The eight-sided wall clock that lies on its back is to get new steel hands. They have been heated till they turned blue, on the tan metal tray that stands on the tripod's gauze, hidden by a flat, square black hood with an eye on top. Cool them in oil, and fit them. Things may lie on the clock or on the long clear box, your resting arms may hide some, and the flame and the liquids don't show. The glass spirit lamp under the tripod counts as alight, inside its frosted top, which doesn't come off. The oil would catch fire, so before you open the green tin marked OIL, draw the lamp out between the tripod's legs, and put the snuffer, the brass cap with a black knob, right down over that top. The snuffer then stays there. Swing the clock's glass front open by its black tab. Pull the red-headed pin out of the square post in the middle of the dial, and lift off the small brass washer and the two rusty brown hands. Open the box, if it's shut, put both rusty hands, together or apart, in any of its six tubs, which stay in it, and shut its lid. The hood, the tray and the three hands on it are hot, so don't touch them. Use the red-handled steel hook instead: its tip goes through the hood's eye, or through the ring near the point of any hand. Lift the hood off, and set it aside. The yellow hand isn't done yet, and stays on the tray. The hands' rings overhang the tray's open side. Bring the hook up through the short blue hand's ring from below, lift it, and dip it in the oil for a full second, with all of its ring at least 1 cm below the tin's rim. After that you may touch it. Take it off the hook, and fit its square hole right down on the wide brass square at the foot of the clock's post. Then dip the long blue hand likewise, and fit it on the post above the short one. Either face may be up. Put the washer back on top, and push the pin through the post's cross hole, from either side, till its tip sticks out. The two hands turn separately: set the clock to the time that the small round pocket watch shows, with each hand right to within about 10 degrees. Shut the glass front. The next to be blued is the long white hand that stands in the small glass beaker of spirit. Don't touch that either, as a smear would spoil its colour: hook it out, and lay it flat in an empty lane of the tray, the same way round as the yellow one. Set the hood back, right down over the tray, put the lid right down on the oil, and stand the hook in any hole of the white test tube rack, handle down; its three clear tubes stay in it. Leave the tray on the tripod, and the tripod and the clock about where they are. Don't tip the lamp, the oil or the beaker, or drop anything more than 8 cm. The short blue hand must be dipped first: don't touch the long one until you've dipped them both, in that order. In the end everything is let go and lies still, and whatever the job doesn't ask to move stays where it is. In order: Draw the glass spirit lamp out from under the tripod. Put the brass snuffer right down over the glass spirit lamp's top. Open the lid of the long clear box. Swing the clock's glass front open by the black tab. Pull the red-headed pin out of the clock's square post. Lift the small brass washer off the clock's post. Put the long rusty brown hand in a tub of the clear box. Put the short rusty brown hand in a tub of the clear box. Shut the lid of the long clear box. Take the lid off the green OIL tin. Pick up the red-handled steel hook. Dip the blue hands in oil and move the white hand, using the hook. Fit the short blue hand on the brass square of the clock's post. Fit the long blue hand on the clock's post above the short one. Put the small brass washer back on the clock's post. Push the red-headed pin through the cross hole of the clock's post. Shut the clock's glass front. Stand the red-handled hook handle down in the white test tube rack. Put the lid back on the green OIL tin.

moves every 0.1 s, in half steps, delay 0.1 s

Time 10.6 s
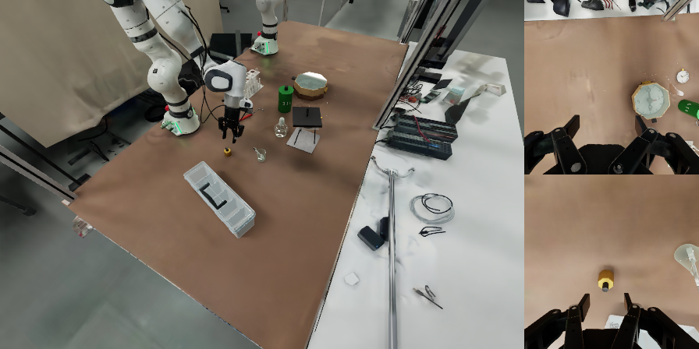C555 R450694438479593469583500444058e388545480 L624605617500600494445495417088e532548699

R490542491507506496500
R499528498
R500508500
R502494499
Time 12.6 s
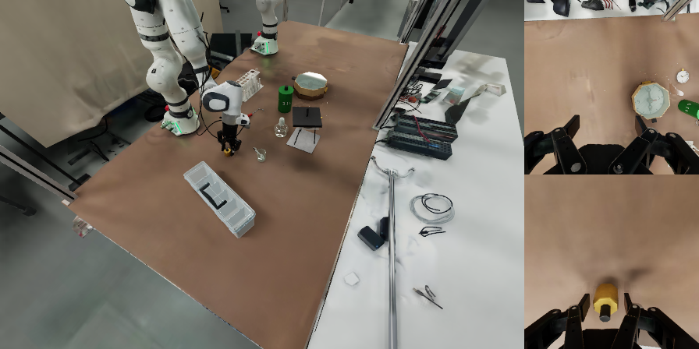C555 R448711435481594472583500444054e408549477 L624605617500600494445495417088e532548699

R500500500500500500460
R500500500500500500460
R500500500500500500462
R500500500500500500462
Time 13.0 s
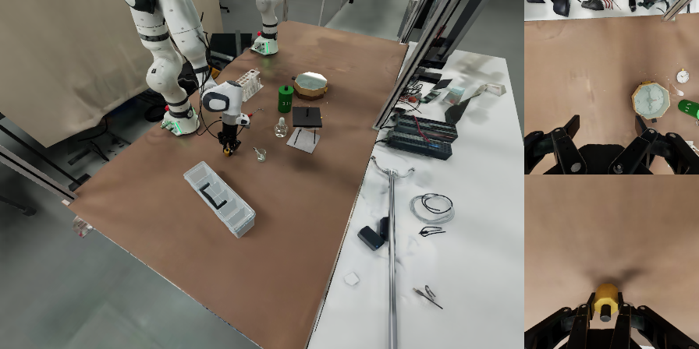C555 R448711435481594472583500444038e407549477 L624605617500600494445495417088e532548699

R504470501500498500462
R507440504
R539426524500478500490
R569440546502458500490
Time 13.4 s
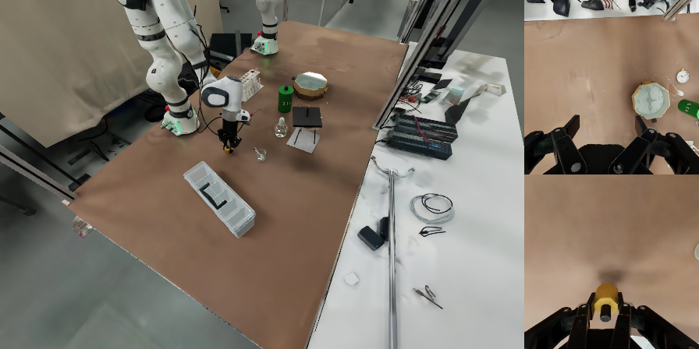C555 R452701436484594470587499450038e400547478 L624605617500600494445495417088e532548699

R593460558500450502490
R597462550500448502490
R597458548500448502490
R594458552501448502490
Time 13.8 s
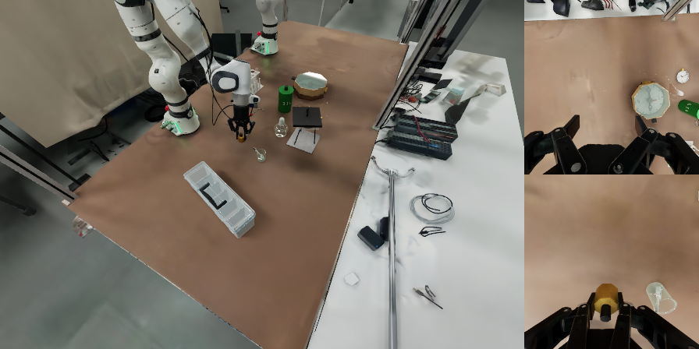C555 R472692447496594466599500488038e395546481 L624605617500600494445495417088e532548699

R596458554500448500490
R596460552500448500490
R595464550502448500490
R598464553501448502490
